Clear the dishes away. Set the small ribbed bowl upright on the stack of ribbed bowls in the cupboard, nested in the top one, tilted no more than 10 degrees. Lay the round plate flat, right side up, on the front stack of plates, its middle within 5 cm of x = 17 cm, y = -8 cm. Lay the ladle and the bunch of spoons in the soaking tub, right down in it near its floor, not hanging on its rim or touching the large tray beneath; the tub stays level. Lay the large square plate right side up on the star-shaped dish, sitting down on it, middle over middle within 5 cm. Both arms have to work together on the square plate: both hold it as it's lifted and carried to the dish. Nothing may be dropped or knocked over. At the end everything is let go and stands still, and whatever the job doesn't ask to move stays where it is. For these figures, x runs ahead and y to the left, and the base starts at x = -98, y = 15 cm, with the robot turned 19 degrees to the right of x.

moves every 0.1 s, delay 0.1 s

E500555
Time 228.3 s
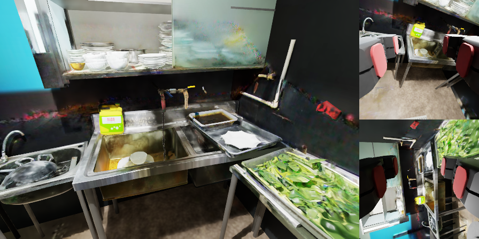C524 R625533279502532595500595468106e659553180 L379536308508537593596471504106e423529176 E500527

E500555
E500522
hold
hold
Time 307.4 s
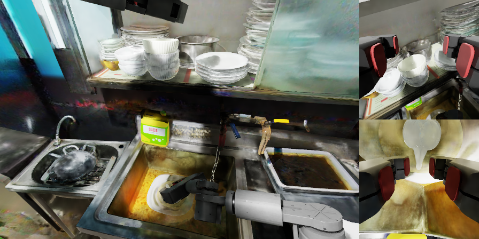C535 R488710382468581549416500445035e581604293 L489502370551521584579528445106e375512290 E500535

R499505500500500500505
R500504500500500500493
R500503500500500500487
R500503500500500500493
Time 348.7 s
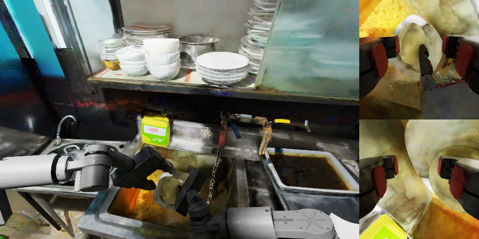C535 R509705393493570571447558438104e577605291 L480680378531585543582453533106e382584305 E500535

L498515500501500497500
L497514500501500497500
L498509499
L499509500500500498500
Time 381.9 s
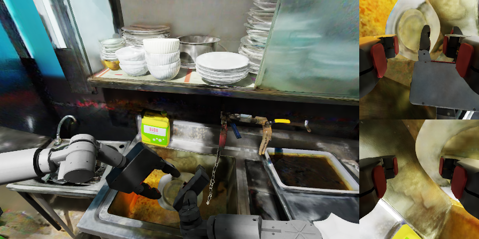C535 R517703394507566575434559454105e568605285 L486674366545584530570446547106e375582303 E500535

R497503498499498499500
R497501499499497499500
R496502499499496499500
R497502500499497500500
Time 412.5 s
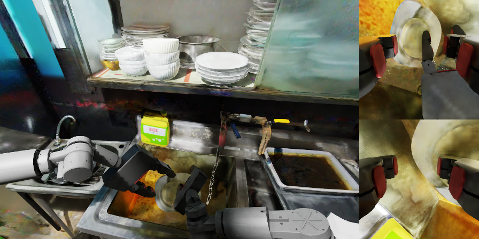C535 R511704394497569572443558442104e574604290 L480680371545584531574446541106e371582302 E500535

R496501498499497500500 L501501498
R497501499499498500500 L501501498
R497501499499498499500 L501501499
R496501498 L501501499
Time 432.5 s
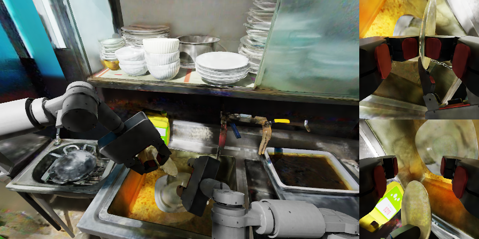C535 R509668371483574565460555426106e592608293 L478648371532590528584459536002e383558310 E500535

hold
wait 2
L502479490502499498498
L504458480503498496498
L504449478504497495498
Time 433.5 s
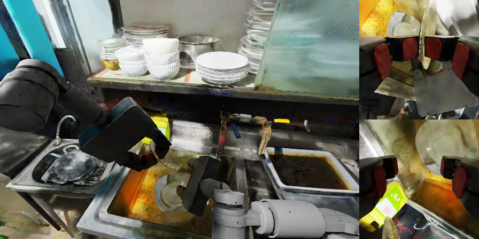C535 R509668371483574565460555426106e592608293 L482619357539585536577448537002e376546306 E500535

L504450477503497496498
L504450477503498496498
L504450477504498496498
L505450477504497495498
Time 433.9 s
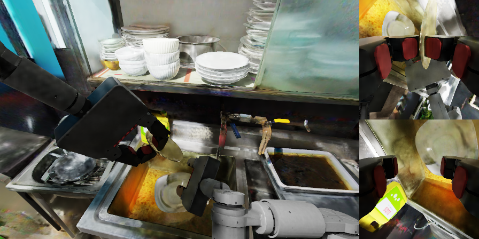C535 R509668371483574565460555426106e592608293 L483601349542581541573443538002e374537304 E500535

L506449478504497495498
L507448480504497494498
L508448483503497493498
L509447487503496492498
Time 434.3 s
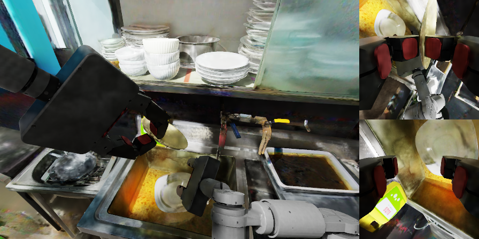C535 R509668371483574565460555426106e592608293 L486577339547574548566434537002e375525299 E500535

L511447489503496491498
L513447492503496490498e504484492
L513447494503495489498e503486492
L515447499503496488498
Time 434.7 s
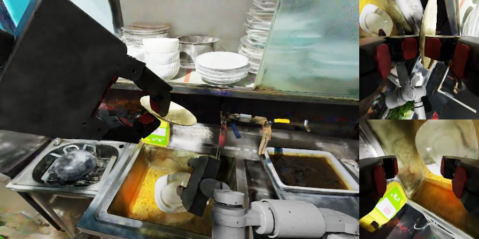C535 R509668371483574565460555426106e592608293 L490558336553566553555426538002e376518295 E500535

L516447503503496488498
L519449511503496490499
L522452517503497491499
L524459526503498493499
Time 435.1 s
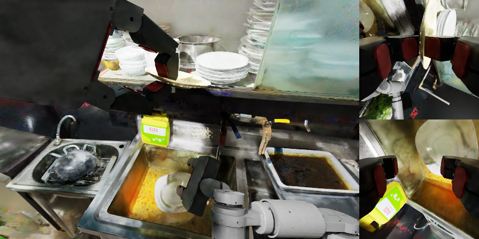C535 R509668371483574565460555426106e592608293 L499534340560554559538416538002e379512292 E500535

L524466534503499495499
L517479526502500498499
L510488515
L507493510501500499499
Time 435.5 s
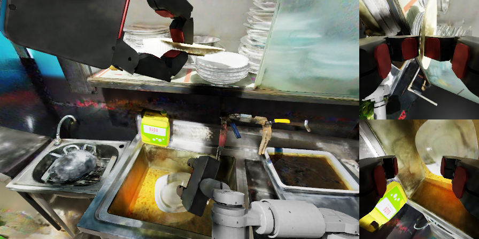C535 R509668371483574565460555426106e592608293 L505525350561550562534413536002e384510293 E500535

L507494510
L507493511
L507492511501500499499
L507492511
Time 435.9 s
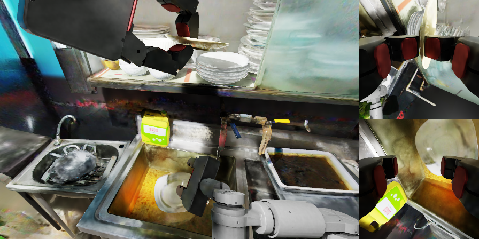C535 R509668371483574565460555426106e592608293 L509522355562549562533413535002e388510293 E500535

L506493509
L507498508
L509502509
L510503510
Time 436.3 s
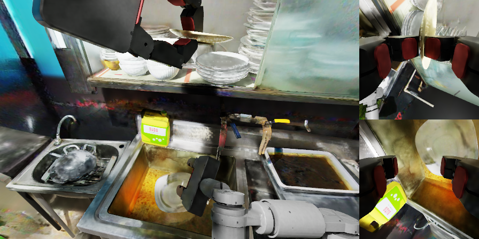C535 R509668371483574565460555426106e592608293 L512520358562548562533412535002e390510294 E500535

L510504511
L510503510
L510503509
L509503509
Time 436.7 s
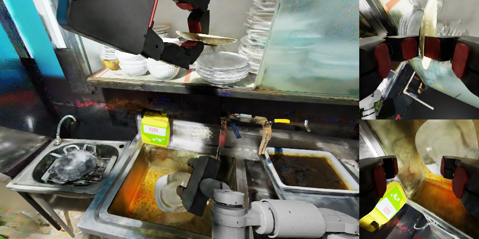C535 R509668371483574565460555426106e592608293 L516522363562548562533412535002e393511295 E500535

L506502507
L506502506
L506502506
L506502506
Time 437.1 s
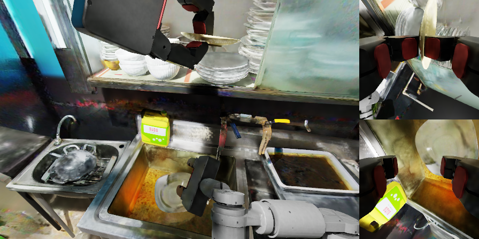C535 R509668371483574565460555426106e592608293 L518523365562548562533412535002e396511296 E500535

L506501506500500501499
L506501505
L505502504
L504502504
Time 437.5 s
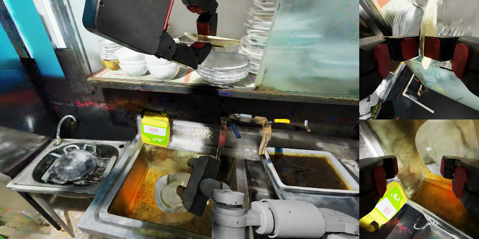C535 R509668371483574565460555426106e592608293 L521524368562549562534413535002e399511296 E500535

L504501504
L503500503
L503500503
L503501503
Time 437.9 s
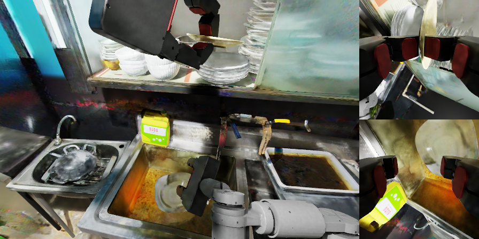C535 R509668371483574565460555426106e592608293 L522524369562549562534413535002e400512296 E500535

L503501503
L502501502
L502500502
L502500503
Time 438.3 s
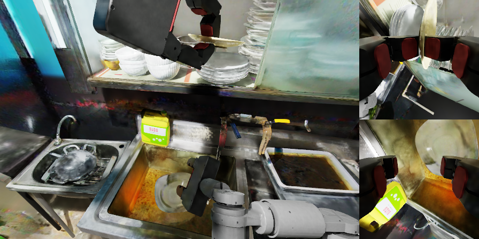C535 R509668371483574565460555426106e592608293 L523525370562549562534413535002e401512296 E500535

L502500502
L502501502
L502501502
L502500503
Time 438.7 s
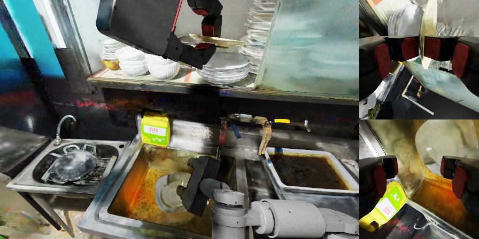C535 R509668371483574565460555426106e592608293 L524525370562549562534413535002e401512296 E500535

L502500503499500500499
L502500502
L502501502
L501500501
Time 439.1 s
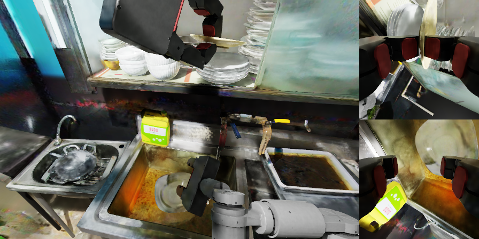C535 R509668371483574565460555426106e592608293 L524525372562549561534413536002e403512296 E500535

hold
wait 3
L502503500
L502505501500500501499
L502506501
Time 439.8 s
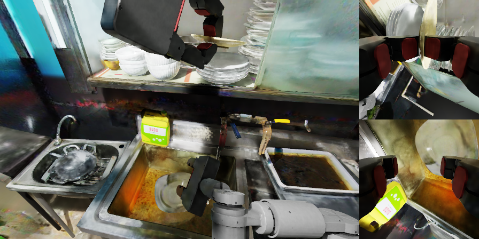C535 R509668371483574565460555426106e592608293 L525526372562549561534413536002e403512297 E500535

L502506501
L502505501499500501499
L502504501
L502503501
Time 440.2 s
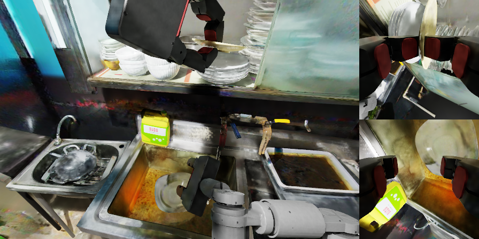C535 R509668371483574565460555426106e592608293 L526528372561551561535414537002e404513297 E500535

L502504500
L501503500
L501503500
L501502501499500501499
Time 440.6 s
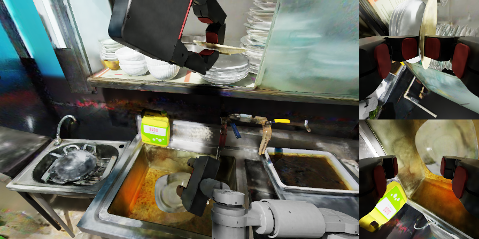C535 R509668371483574565460555426106e592608293 L527530372561551561536414536002e405513297 E500535

L501502501e502496497
L501502500
L502503500
L501503501
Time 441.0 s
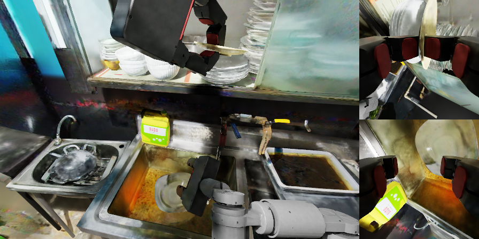C535 R509668371483574565460555426106e592608293 L527531372561552560537415537002e405512296 E500535

L501502501
L501502500
L501503500
L501503501499500501499
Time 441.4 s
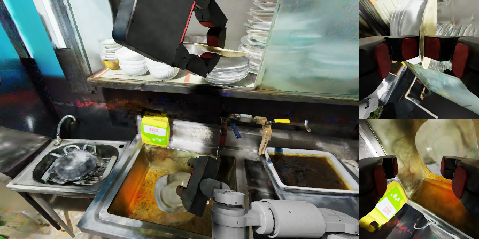C535 R509668371483574565460555426106e592608293 L527532373560552560537415537002e405513297 E500535

hold
hold
hold
hold
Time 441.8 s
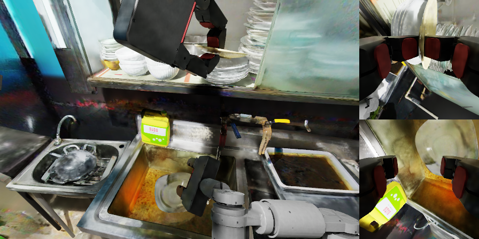C535 R509668371483574565460555426106e592608293 L527533373560553560537415538002e406513297 E500535

hold
L500502500
L500504500
L500502498500500500514
L498499498
L497499497
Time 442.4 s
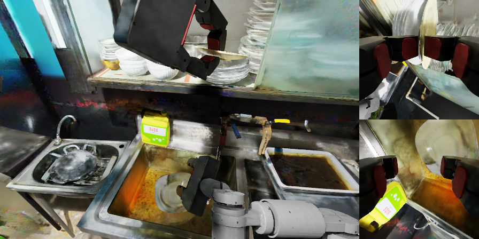C535 R509668371483574565460555426106e592608293 L528533373560553560537415537012e406513297 E500535

L497500497500500500487
L498498498500500500505
L498497499500500500505
L498493498500500500513
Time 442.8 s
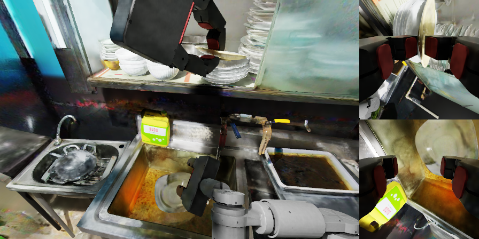C535 R509668371483574565460555426106e592608293 L527532372560552560537415537003e405512296 E500535

L498488498500500500513
L497487496500500500521
L496487495500500500520
L495487495501500499529
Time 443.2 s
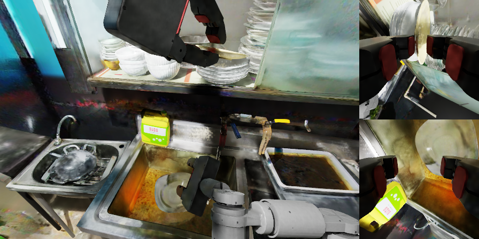C535 R509668371483574565460555426106e592608293 L525527371560552561537415537031e404510295 E500535

L495488495501500498536
L493486493502500497530
L491484491504500497524
L486481487505500496527
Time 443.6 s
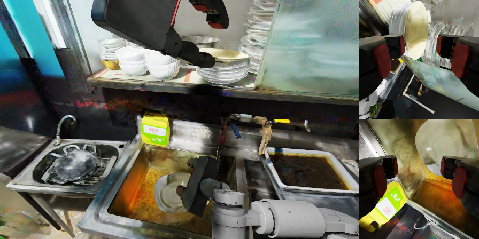C535 R509668371483574565460555426106e592608293 L522521367562548562534412534090e399509294 E500535

L482478483505500494519
L476471477507500493507e460501494
L471465473509500492500e457501491
L482478484505500495500
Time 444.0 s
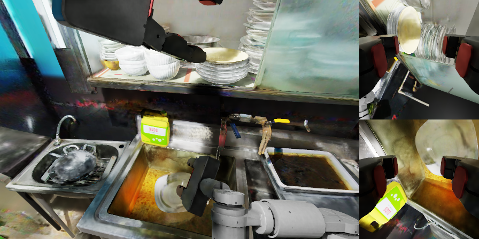C535 R509668371483574565460555426106e592608293 L515512359565538565527407527106e389510293 E500535

L495494496
hold
hold
hold
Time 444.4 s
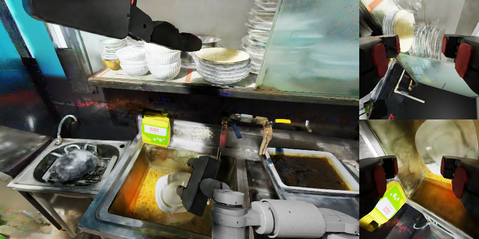C535 R509668371483574565460555426106e593607294 L512507357567533567524406523106e383510292 E500535

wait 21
R500502499500498498500e501499501
R500507497500493495500e505495505
R502514495499487490500e511491508
R506521492498481486500e515488511
R509525489497477484500e519485513
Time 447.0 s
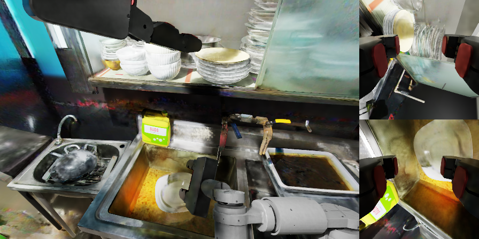C535 R510673369482577561482558421106e597604296 L512507357567533567524406523106e383510292 E500535

R515529487496476483500e520482514
R519529486496476483500e520480513
R523528485495477484500e520480512
R524526485495480486500e518480510
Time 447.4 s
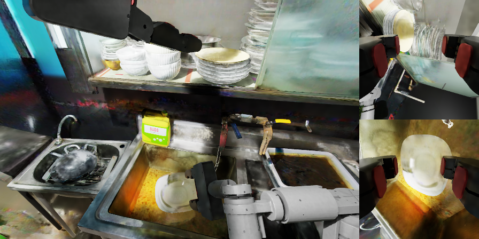C535 R517684364483584551520554418106e604598301 L512507357567533567524406523106e383510292 E500535

R523521487495483489500e516483508
R519515489496487492500e513487505
R512509494498493495500e508492503
R504504497499497498500e502497501
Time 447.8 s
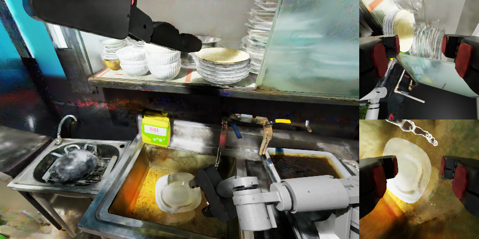C535 R526692359486589542545544422106e610592304 L512507357567533567524406523106e383510292 E500535

hold
hold
hold
hold
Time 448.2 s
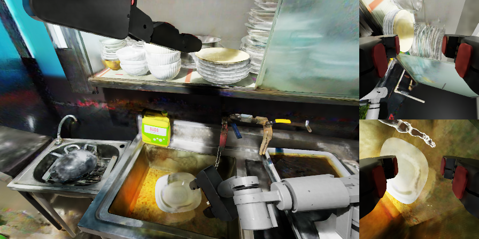C535 R526693359486590541547543423106e610591304 L512507357567533567524406523106e384510292 E500535

L504557502498501512500e508508509
L502679493494507538500e527526526
L500647491494506531500e522522521
L483663470493511536500e527528522
L485608478497509525500e519520515
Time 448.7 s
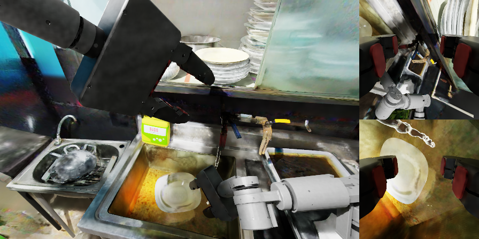C535 R526693359486590541547543423106e610591304 L511567353550564558565428524106e392518300 E500535

L480596472495509522500e517520513
L490542488499505511500e510510506
L495520492498502505500
L501498501
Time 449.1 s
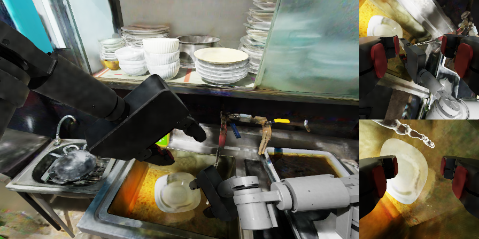C535 R526693359486590541547543423106e610591304 L505593345540577550580444522106e397524304 E500535

hold
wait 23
L499507507499498500500e500504502
L496529524497494499500e499518508
L489560543494489498500e497537515
